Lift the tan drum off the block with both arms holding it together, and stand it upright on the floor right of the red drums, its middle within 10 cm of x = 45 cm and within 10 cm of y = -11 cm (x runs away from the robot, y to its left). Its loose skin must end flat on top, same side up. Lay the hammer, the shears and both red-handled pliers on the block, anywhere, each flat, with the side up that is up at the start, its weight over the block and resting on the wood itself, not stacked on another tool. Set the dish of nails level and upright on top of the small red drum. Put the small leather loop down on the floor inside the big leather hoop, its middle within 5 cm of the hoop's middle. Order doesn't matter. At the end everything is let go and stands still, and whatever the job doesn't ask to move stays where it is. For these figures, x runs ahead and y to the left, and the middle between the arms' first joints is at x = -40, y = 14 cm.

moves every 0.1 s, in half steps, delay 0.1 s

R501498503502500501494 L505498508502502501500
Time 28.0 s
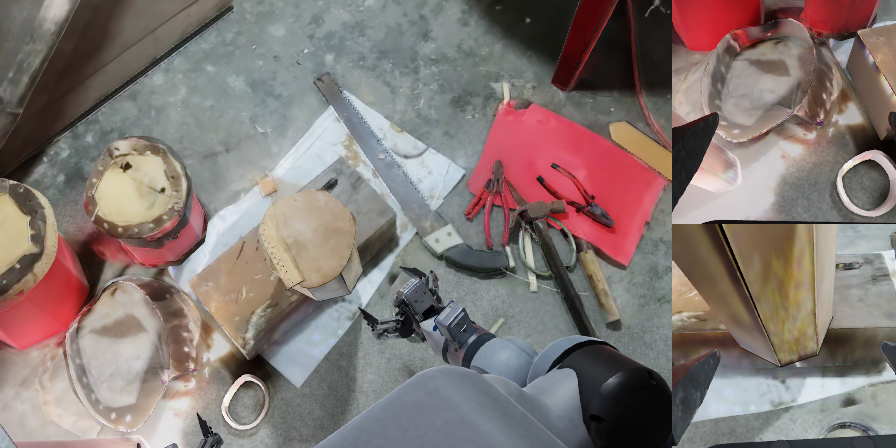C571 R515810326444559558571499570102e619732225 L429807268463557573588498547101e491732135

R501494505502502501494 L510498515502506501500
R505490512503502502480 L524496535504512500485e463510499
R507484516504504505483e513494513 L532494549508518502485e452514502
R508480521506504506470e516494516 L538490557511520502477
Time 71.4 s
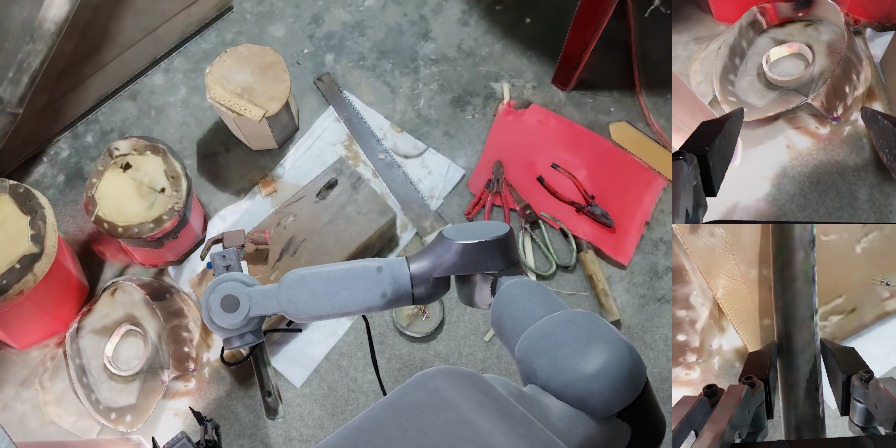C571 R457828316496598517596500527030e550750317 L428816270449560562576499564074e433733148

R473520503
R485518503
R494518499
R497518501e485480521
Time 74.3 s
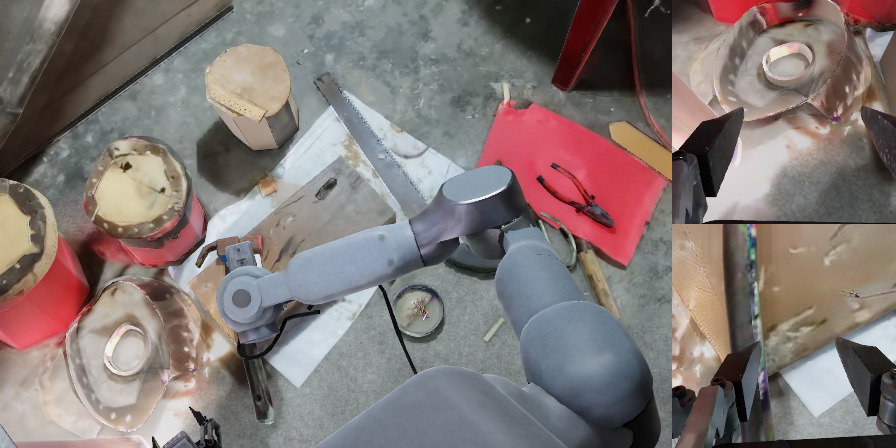C571 R465828321496598519596499528052e553736332 L428816270449560562576499564074e433733148

R568498515502498501500e561466527
R567496521
R569498517503498502500
R567498516
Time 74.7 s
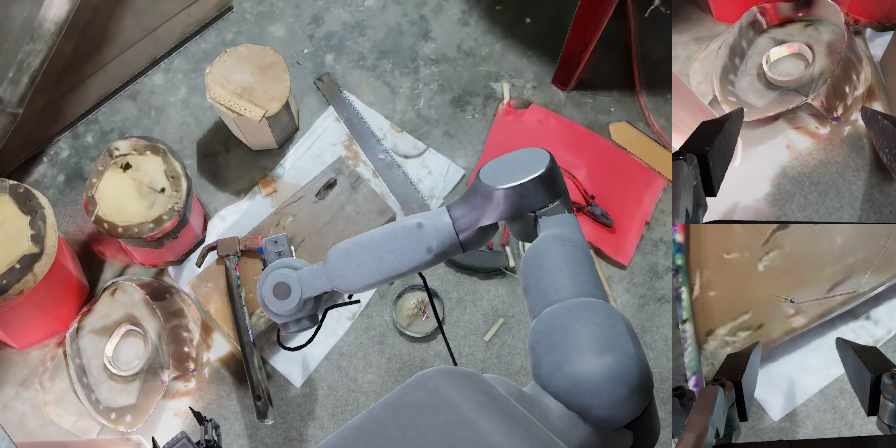C571 R479828325495598521596499529052e566731336 L428816270449560562576499564074e433733148

R569498513502498501500
R569498517
R570498516
R570498516500498500500e563464503
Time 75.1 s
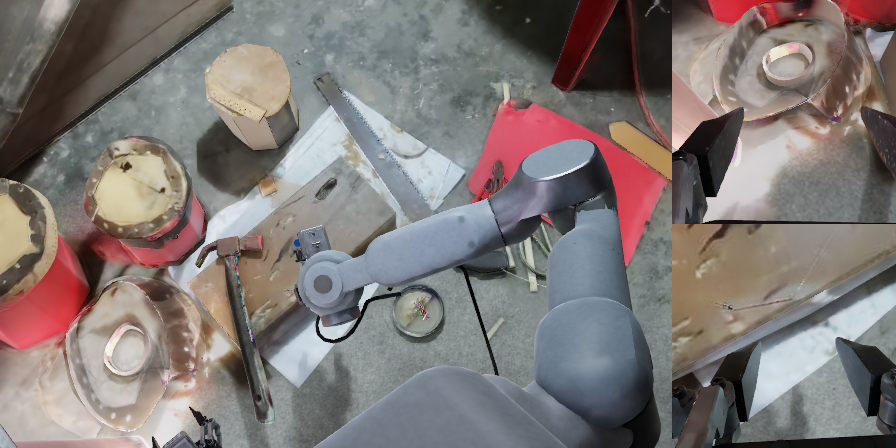C571 R492828329494597522596499529052e579726337 L428816270449560562576499564074e433733148

R568498515502496501500
R569498517502496501495
R569498517502498501495
R570498516
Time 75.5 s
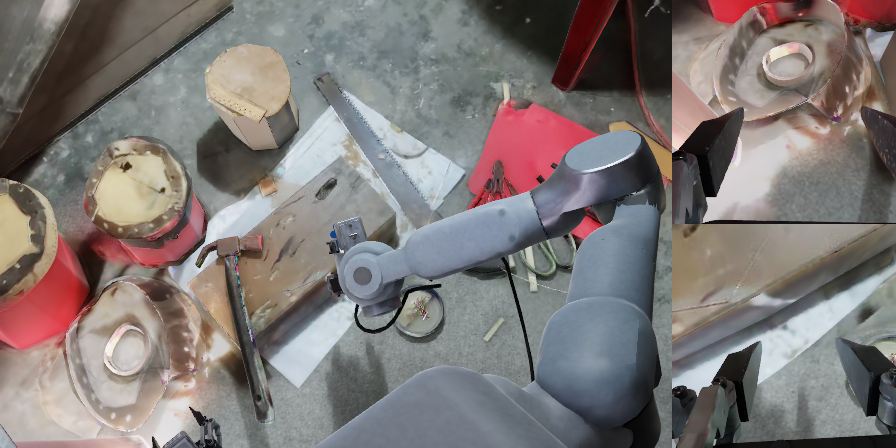C571 R506828333493597523595499531050e592719336 L428816270449560562576499564074e433733148

R571500514
R570500516502498501500
R569500517
R571500514e560470473
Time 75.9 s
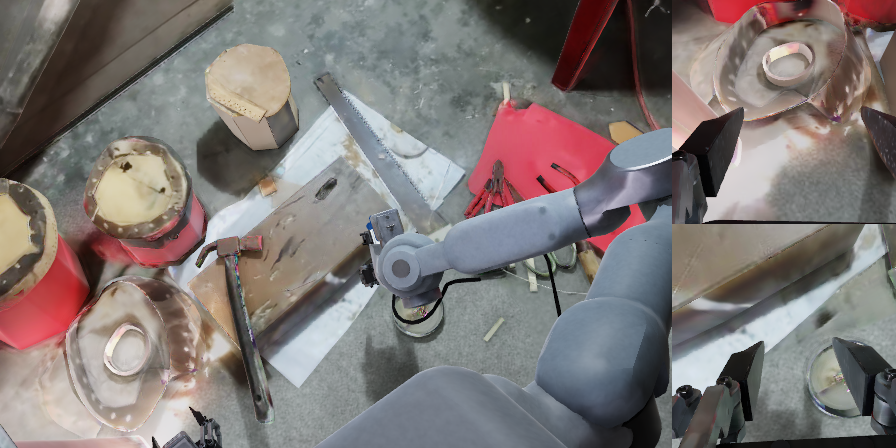C571 R520828338492597525595500532048e604712333 L428816270449560562576499564074e433733148

R571498517503498499500e558470469
R570498518
R568498515
R568498519502500501500
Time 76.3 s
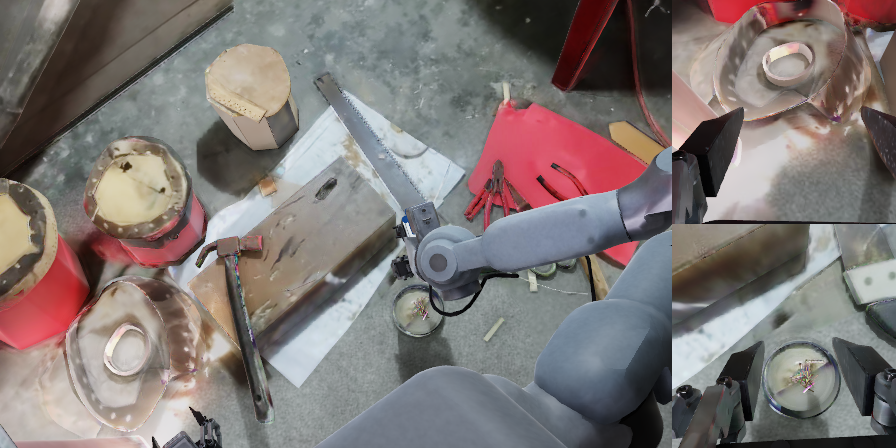C571 R534828342492596526594499533048e615705328 L428816270449560562576499564074e433733148

R570500518
R571502517502498501500
R572502519
R575508519503500499495
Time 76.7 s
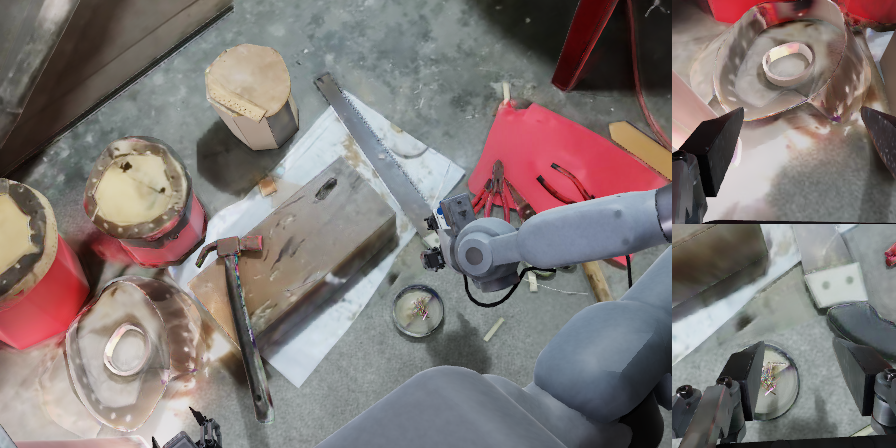C571 R547828345490596527594501534048e622697324 L428816270449560562576499564074e433733148

R571510521504500498495
R572518519
R571520521503500499500
R571526521504498500500
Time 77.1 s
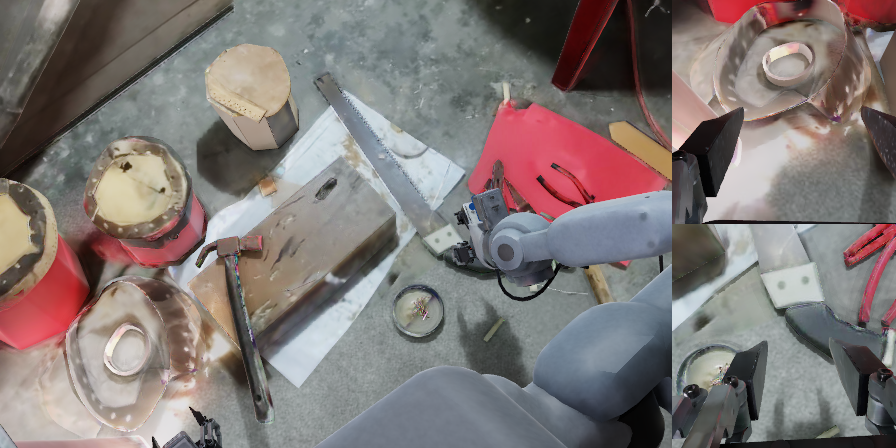C571 R560830349489595528594500535043e627691320 L428816270449560562576499564074e433733148

R571528521
R572530519503500499500
R573528522504500500500
R573530522504498500500
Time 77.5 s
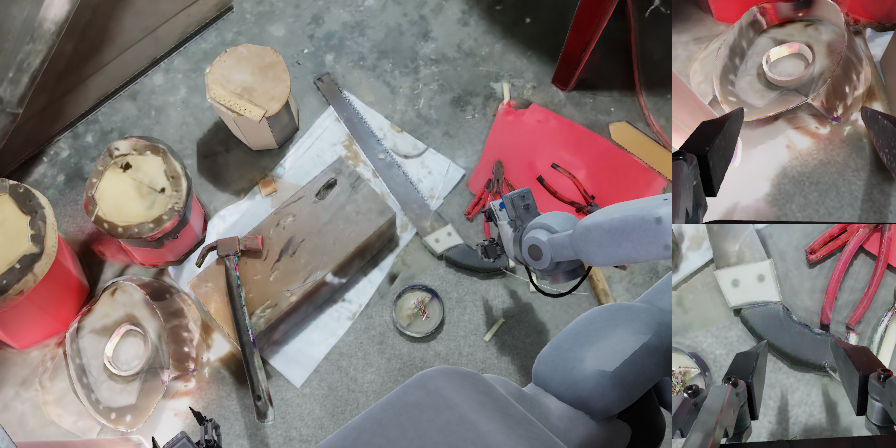C571 R572836353487594530593500537043e629689318 L428816270449560562576499564074e433733148

R573530522
R573528522504500498500
R572528524505500499500
R571530521
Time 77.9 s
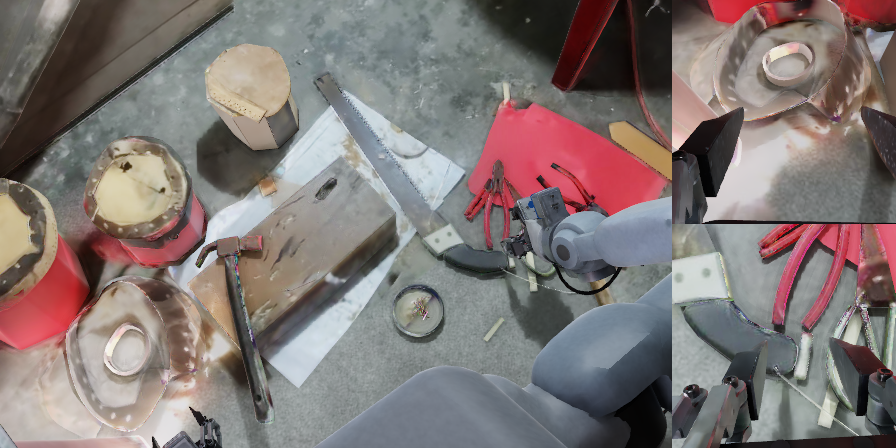C571 R585841357487594532592500538043e629689318 L428816270449560562576499564074e433733148

R566528518503498499500
R545516515
R537514512
R530514513504500500500
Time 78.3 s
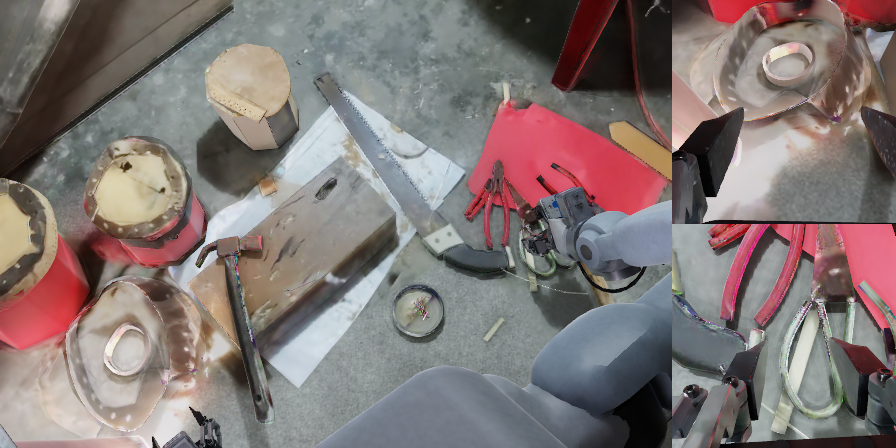C571 R596846360486593533592500539043e629690318 L428816270449560562576499564074e433733148

R533514510e504512493
R529510506e505508491
R521508508
R517506507
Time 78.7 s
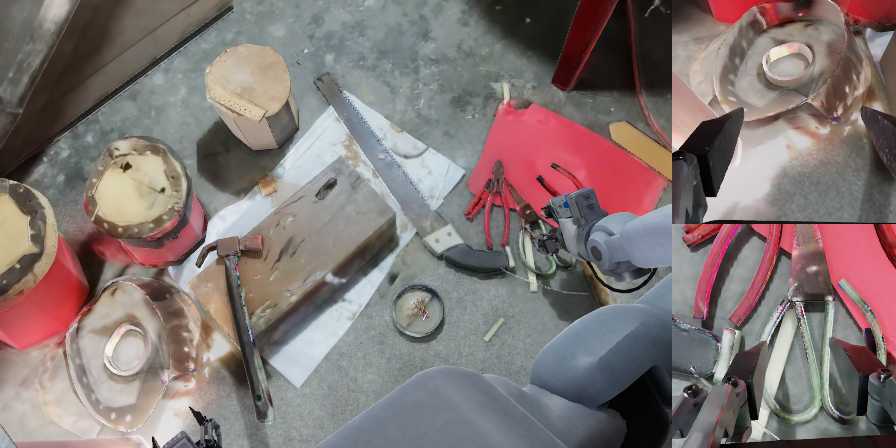C571 R601848361486593535592499539043e629692317 L428816270449560562576499564074e433733148

R515506506502498501500
R514504508
R518506506
R513504505
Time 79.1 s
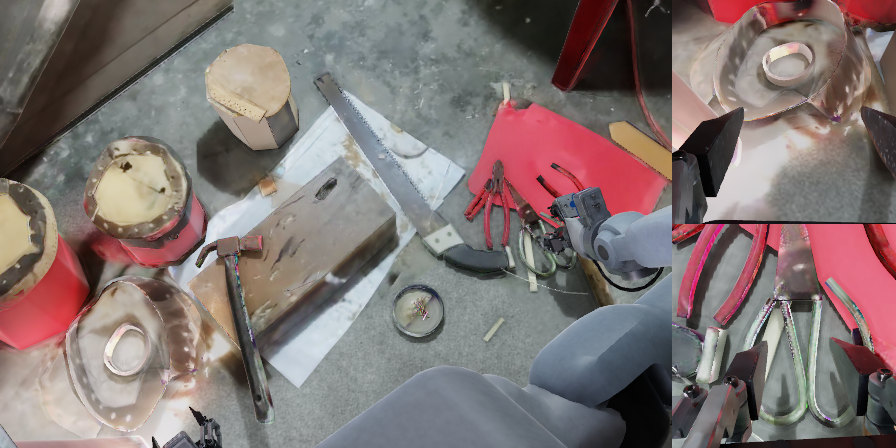C571 R604850362485592535592499540043e629693317 L428816270449560562576499564074e433733148

R508502502
R502500504
hold
hold
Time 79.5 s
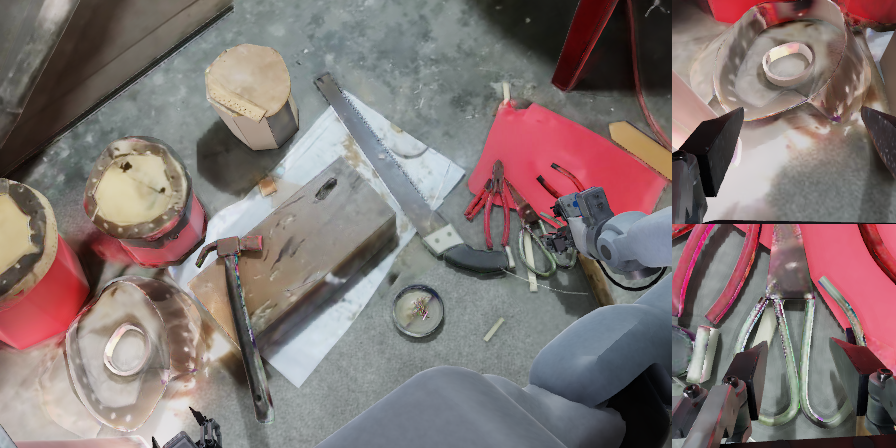C571 R605850363486592535592499540043e628694317 L428816270449560562576499564074e433733148

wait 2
R498508503
R496516507
R496530507
R498538511500498500500
R500538507
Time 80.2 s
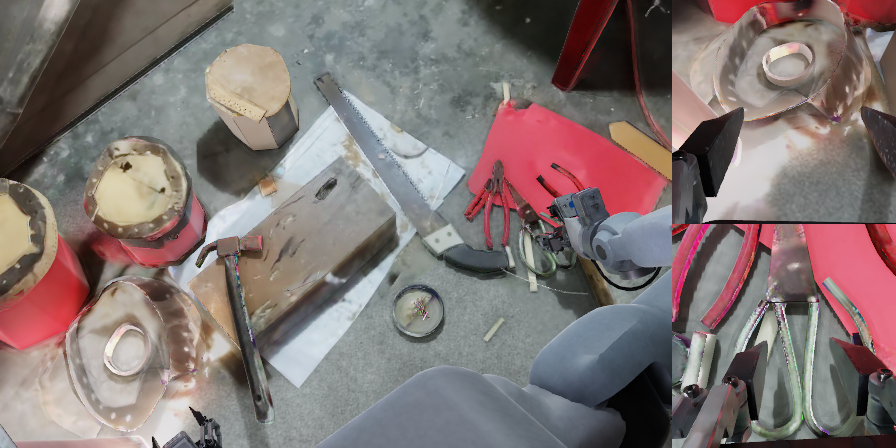C571 R604854364485592535591499540043e627697318 L428816270449560562576499564074e433733148

R507534504
R506526501
R504520500
R503510502501500498460
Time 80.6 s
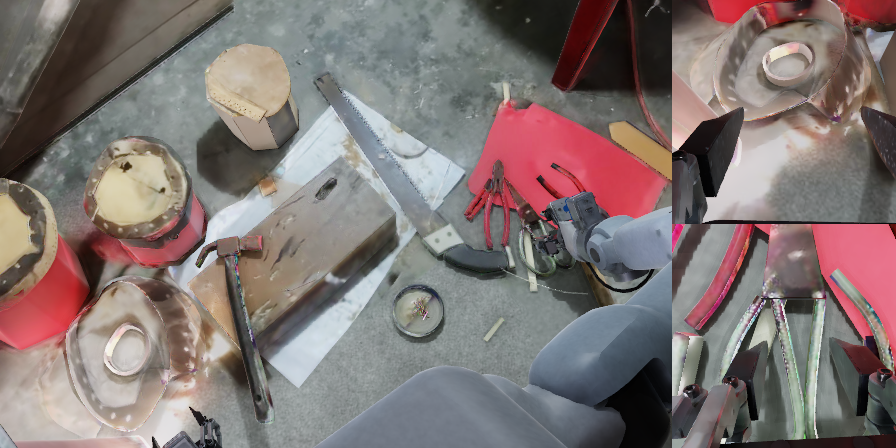C571 R604861365485592535591499541043e625703319 L428816270449560562576499564074e433733148

R503504499500500500460
R503500499500500500469
R503500499500500500472
R503500499500500500472
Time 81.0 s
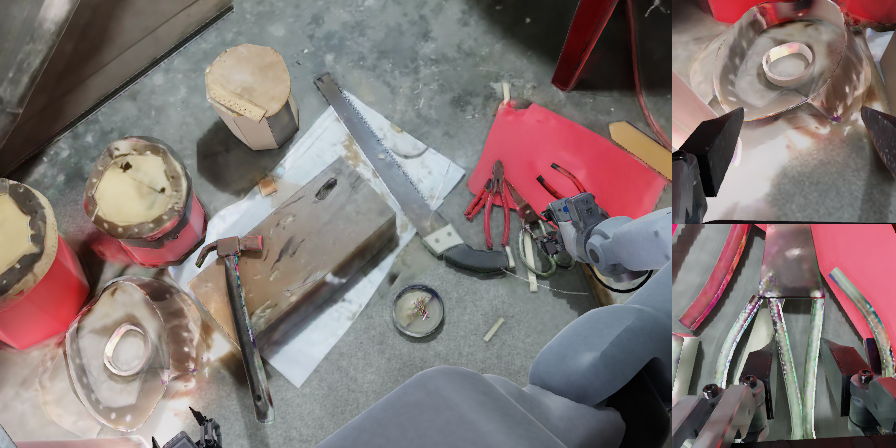C571 R604861365485592535591499541030e624704319 L428816270449560562576499564074e433733148

R501500498500500500472
R501494498
R504488498
R505470496
R506458494
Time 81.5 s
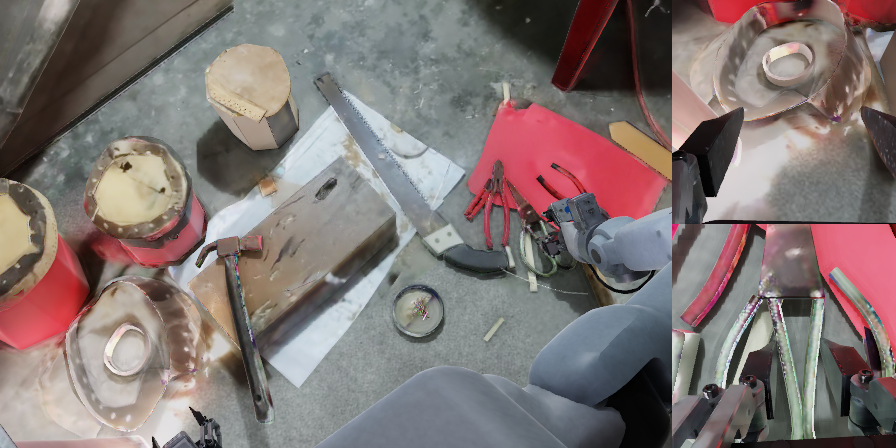C571 R605860364485592535591499541030e625702319 L428816270449560562576499564074e433733148

R504448493
R500446488
R498456492
R496470495
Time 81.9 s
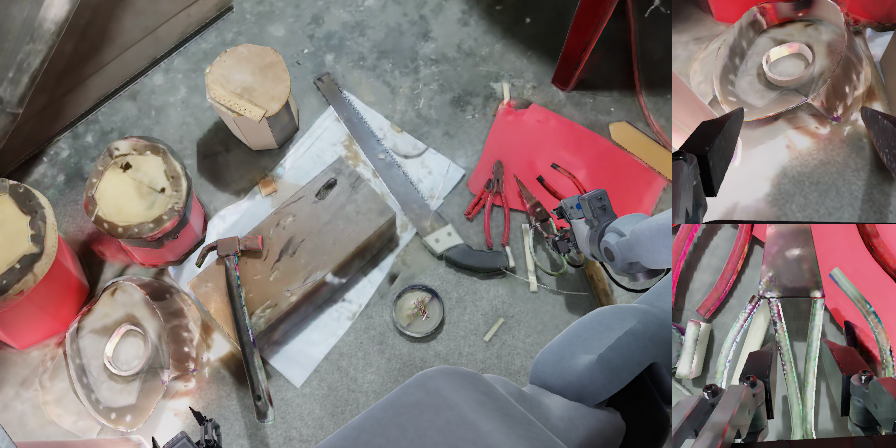C571 R607851362485592535591499541030e629694317 L428816270449560562576499564074e433733148

R494484499
R495492501
R495496504
R497498505
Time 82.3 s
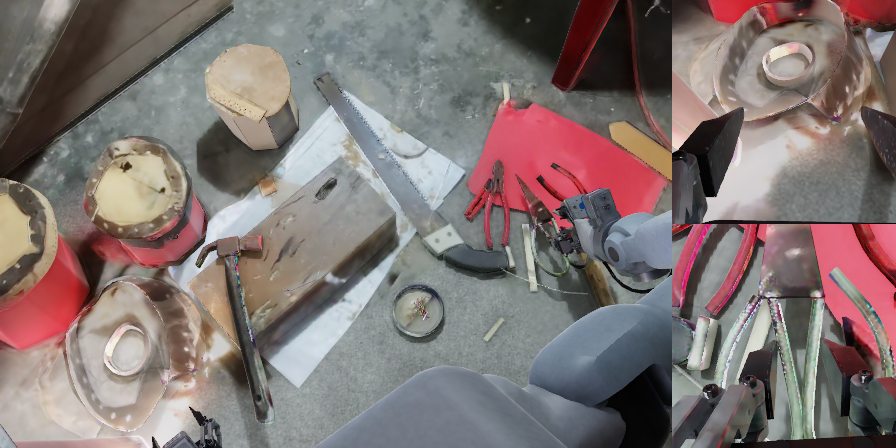C571 R607848361485592535591499541030e630691317 L428816270449560562576499564074e433733148

R497498505
R498498503
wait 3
R491496499
R483492497
